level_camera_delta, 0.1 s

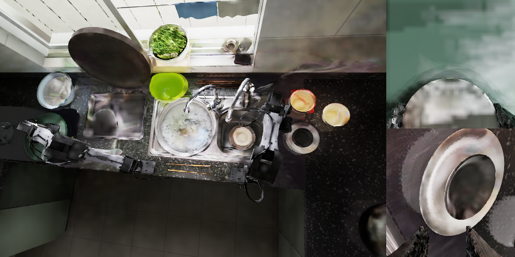R 272 1058 214, 58 80 -18, 77 -60 -22, 31. L -1000 1053 233, -46 87 15, 30 -1 95, 67. Camera 1155, -17 96 22, 99 17 0

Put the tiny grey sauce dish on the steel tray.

R500500500500500500499 L502501499499500499492
